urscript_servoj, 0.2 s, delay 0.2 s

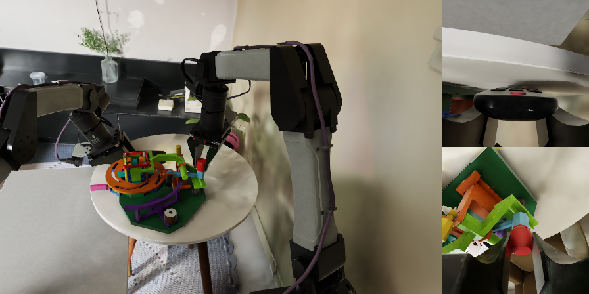R joints 20 116 97 -69 1 54, 341 -156 97, 3 0 -100, -55 -83 -2, 24. L joints -20 156 138 -63 28 -111, 488 19 12, -3 -48 -88, 100 -2 -2, 40. Camera -269 -20 560, 80 -24 -55, -21 -97 11
servoj([0.3500, 2.0204, 1.6901, -1.2086, 0.0108, 0.9382]) # right
rq_move(184) # right
servoj([-0.3475, 2.7190, 2.4079, -1.1042, 0.4801, -1.9448]) # left
rq_move(138) # left

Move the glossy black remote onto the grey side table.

rq_move(255) # right
servoj([-0.3489, 2.5639, 2.3646, -1.1617, 0.4509, -1.9134]) # left
rq_move(255) # left
